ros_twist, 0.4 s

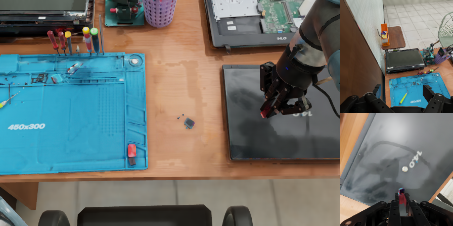R 358 -232 64, -19 18 -97, -86 -50 8, 15. L 378 413 459, 55 -4 -83, -12 -99 -3, 88. Camera -11 22 835, 42 -5 -90, -3 -100 4

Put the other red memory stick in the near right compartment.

right_twist: {linear: {x: -0.029, y: 0.099, z: -0.001}, angular: {x: -0.23, y: -0.08, z: -1.27}}
right_gripper: {position: 0.000}
left_twist: {linear: {x: 0.000, y: 0.000, z: 0.000}, angular: {x: 0.00, y: 0.00, z: 0.00}}
left_gripper: {position: 0.088}
